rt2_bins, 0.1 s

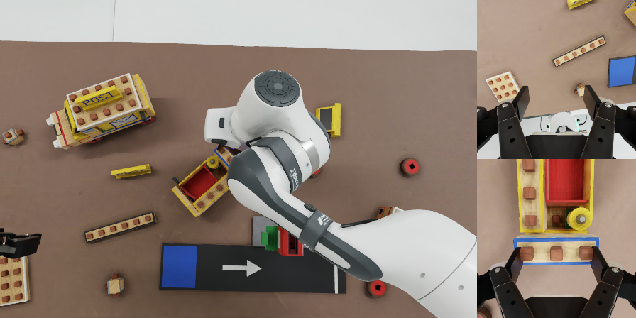R 568 11 114, -17 20 -97, 74 67 1, 77. L 395 401 289, 1 -4 -100, -15 -99 3, 69. Camera 450 10 878, 15 -2 -99, 0 -100 2

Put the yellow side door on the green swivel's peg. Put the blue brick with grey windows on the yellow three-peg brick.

0 128 128 128 128 128 128 145 128 128 128 128 128 128 52
